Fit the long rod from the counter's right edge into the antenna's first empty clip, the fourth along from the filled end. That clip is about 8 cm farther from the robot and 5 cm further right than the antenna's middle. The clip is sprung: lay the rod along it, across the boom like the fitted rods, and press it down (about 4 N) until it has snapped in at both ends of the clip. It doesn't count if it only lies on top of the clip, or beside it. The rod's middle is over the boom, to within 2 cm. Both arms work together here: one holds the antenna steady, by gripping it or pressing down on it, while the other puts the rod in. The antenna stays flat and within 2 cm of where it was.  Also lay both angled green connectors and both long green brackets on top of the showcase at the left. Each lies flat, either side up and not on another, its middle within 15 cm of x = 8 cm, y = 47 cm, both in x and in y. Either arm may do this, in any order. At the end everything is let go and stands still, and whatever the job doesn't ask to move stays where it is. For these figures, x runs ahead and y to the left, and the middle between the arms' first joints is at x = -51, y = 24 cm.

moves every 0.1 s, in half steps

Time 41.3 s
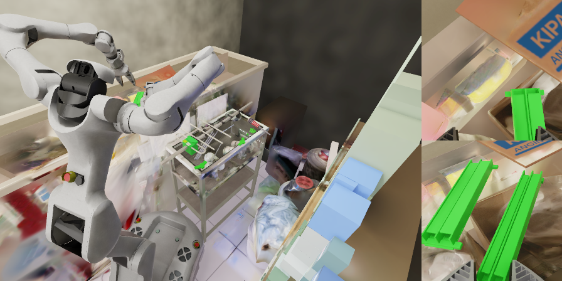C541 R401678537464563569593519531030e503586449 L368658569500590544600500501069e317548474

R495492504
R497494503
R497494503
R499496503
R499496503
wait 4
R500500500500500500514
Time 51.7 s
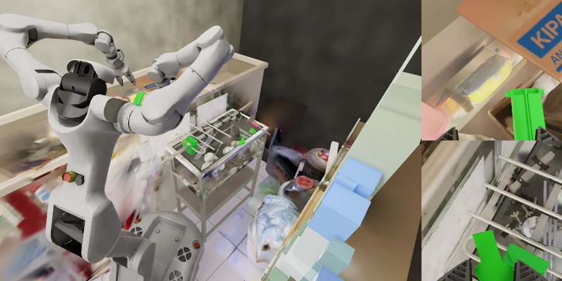C541 R449674514511592539596501472038e507567438 L368658569500590544600500501069e317548474

R416464584500470500490
R414472585500472500490
R413484588501472497490
R411492589501472497490
R420506574500476500490
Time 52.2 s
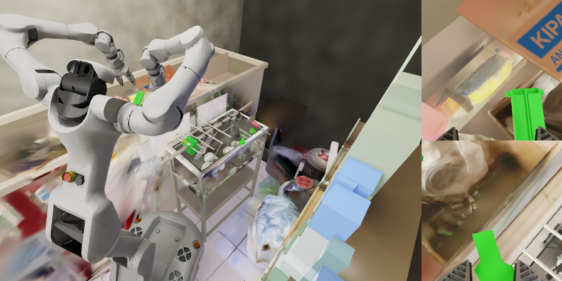C541 R428668536501591541600500496038e492571450 L368658569500590544600500501069e317548474

R431514563500480500490e438548543
R450534542500486500490
R465552525498492501490
R482552509
R493546503
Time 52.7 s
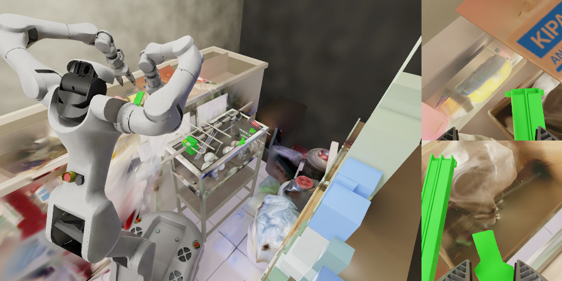C541 R419677544498591540600501505038e483580457 L368658569500590544600500501069e317548474

R498526501
R500508504
R500498504
R502498504
R502498504
R502498504
hold
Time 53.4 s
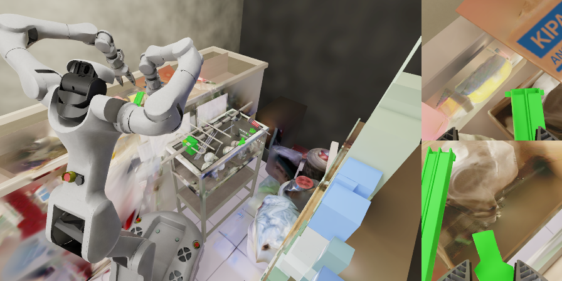C541 R419679544498591540600501504038e482582458 L368658569500590544600500501069e317548474

hold
hold
R501500502502500499514
R501500502502500499514
R500500500500500500514
R503500501499500498506
